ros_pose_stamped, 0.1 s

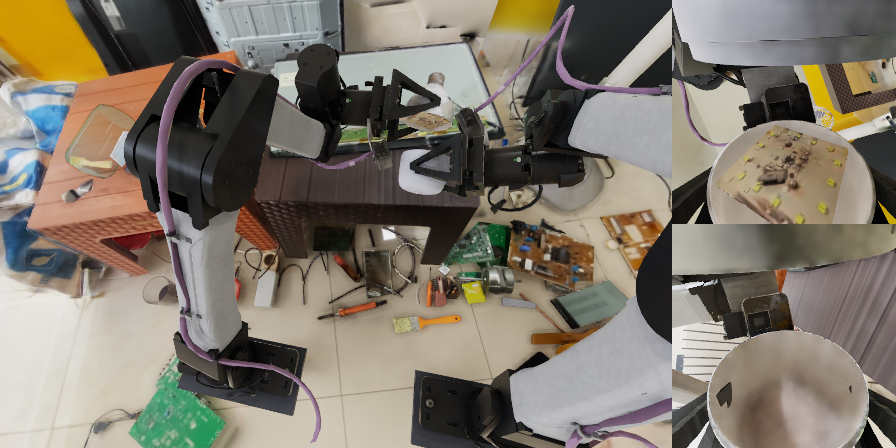R 334 -65 112, 4 93 -35, 33 -35 -88, 74. L 423 -58 155, -2 -100 2, 41 -3 -91, 78. Camera 48 -6 512, 40 15 -91, 18 -98 -9
right_pose: {position: {x: 0.3341, y: -0.0655, z: 0.1122}, orientation: {x: -0.813, y: -0.125, z: -0.112, w: 0.558}}
right_gripper: {position: 0.0744}
left_pose: {position: {x: 0.4227, y: -0.0578, z: 0.1546}, orientation: {x: 0.153, y: 0.681, z: -0.701, w: 0.145}}
left_gripper: {position: 0.0784}

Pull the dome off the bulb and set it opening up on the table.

right_pose: {position: {x: 0.3326, y: -0.0671, z: 0.1159}, orientation: {x: -0.813, y: -0.130, z: -0.119, w: 0.555}}
right_gripper: {position: 0.0577}
left_pose: {position: {x: 0.4289, y: -0.0549, z: 0.1521}, orientation: {x: 0.135, y: 0.684, z: -0.702, w: 0.146}}
left_gripper: {position: 0.0579}
